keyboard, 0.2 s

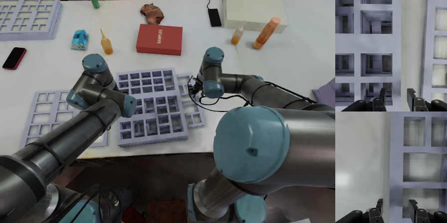R 195 778 427, -1 100 -3, -99 -1 -17, 45. L -243 746 353, -1 100 -3, -99 -1 -15, 38. Camera 818, 3 92 38, 100 -3 0

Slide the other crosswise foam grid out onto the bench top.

R> f5 s1 L> f11 x1
